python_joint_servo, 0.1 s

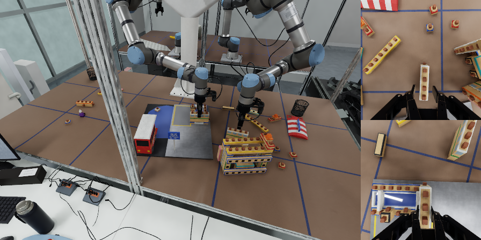R joints 24 -12 49 -84 107 -32, 441 196 83, -1 1 -100, 97 23 -1, 32. L joints -55 -102 -100 -99 -126 -134, 511 461 109, 0 1 -100, 100 -6 0, 54. Camera 1442 365 842, -75 -23 -62, -29 96 0
right.servo_j([0.425, -0.212, 0.850, -1.462, 1.867, -0.554])
right.gripper.move(0.032)
left.servo_j([-0.958, -1.776, -1.741, -1.725, -2.192, -2.347])
left.gripper.move(0.054)

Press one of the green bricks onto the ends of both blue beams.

right.servo_j([0.423, -0.215, 0.845, -1.455, 1.866, -0.554])
right.gripper.move(0.000)
